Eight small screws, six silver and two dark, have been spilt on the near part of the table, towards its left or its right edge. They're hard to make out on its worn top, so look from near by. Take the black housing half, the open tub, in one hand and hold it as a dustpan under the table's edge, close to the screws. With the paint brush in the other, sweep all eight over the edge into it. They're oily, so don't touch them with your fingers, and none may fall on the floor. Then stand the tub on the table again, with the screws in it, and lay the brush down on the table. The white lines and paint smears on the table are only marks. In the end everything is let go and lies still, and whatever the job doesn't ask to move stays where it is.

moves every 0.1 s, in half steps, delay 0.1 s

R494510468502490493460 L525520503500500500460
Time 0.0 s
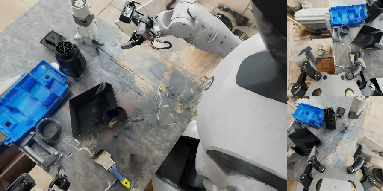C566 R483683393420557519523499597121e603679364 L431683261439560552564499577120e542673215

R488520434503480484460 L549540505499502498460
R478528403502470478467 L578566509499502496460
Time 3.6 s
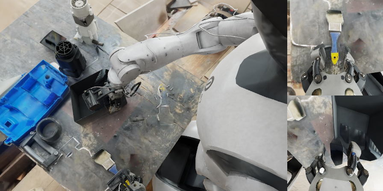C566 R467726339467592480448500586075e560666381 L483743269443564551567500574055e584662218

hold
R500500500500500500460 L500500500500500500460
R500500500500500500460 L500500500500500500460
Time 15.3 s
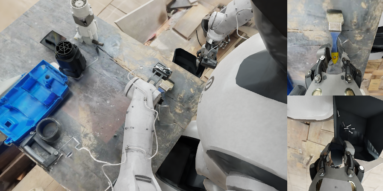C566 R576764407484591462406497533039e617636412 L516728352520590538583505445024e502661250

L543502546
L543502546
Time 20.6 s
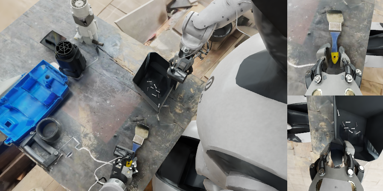C566 R535722366477591465413497548039e616630414 L492742289525564573595500468024e509649194

R499526498
R500514500
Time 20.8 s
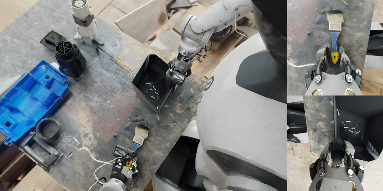C566 R535725366477591465413497549039e615633413 L492742289525564573595500468024e509649194

R503506501
R503502501
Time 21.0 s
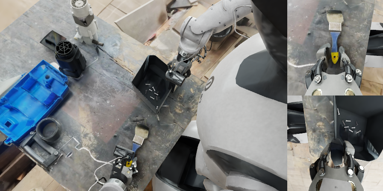C566 R534726366477591465413497549039e615634413 L492742289525564573595500468024e509649194

R503502501
R503502501
R503502501
R503502501
R503502501
hold
R503502501502502499536 L500500500500500500537
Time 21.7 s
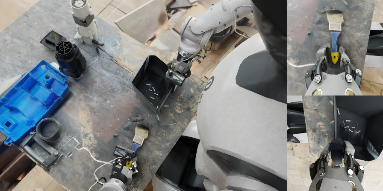C566 R534726366477591465413497549039e615634413 L492742289525564573595500468024e509649194

R501502502502502499536 L500500500500500500537
R502500499500500500531 L500500500500500500531
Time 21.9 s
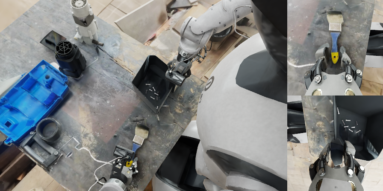C566 R535726366477591466413496549053e615634413 L492742289525564573595500468039e509649194

R501500497500500500512 L500500500500500500511
hold
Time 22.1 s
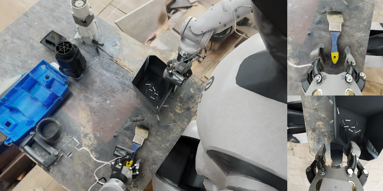C566 R535726366477591466413496549073e615634413 L492742289525564573595500468059e509649194

hold
hold
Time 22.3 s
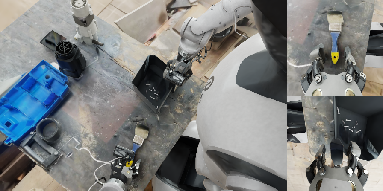C566 R535726366477591466413496549074e615634413 L492742289525564573595500468060e509649193

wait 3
R500482500 L499480496
R500464500 L496460491
R497444503 L496438489
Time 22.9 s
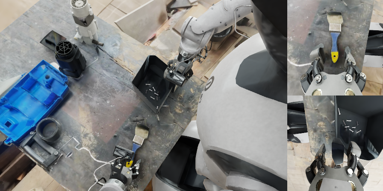C566 R535724365478591466413497549074e615633414 L492740288525564573595499468060e509647192

R493430505 L497426486
R494436507 L498432488
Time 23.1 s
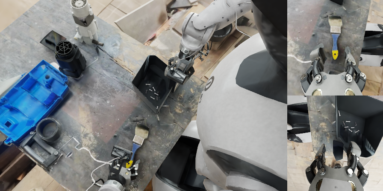C566 R536718365478591466413498549074e616629415 L491733287525564573595499469060e509643189

R494448507 L498444490
R496472506 L502470495
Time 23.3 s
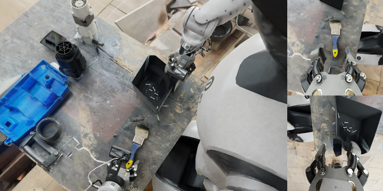C566 R535713365478591466413497549074e616624416 L491727285525564573595499469060e509639186

R495490504 L502490499
R497498503
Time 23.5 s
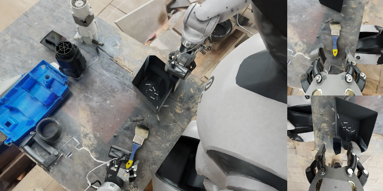C566 R535710366477591466413497549074e616623416 L491724285525564573595500468060e509637185

R497498503
R497496503
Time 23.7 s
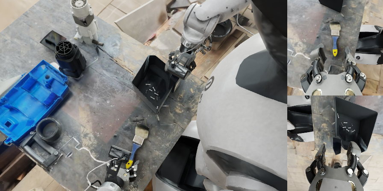C566 R535710366477591466413497549074e616623416 L491724285525564573595500468060e509637185

R497498503
hold
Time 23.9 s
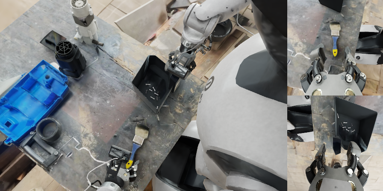C566 R535710366477591466413497549074e616622416 L491724285525564573595500468060e509637185

hold
hold
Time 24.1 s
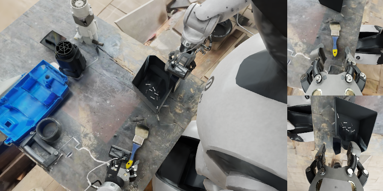C566 R535710366477591466413497549074e616622416 L491724285525564573595500468060e509637184

hold
hold
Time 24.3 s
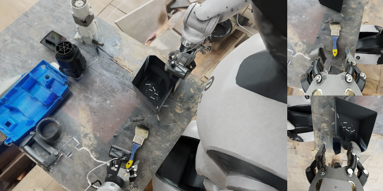C566 R535710366477591466413497549074e616622416 L491724285525564573595500468060e509637184

hold
hold
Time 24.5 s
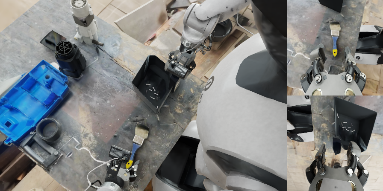C566 R535710366477591466413496549074e616622416 L491724285525564573595500468060e509637184

hold
hold
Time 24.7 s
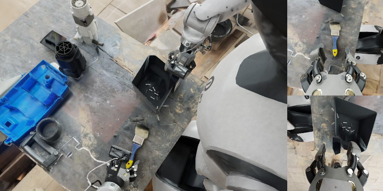C566 R535710366477591466413496549074e616622416 L491724285525564573595500468060e509637184

done
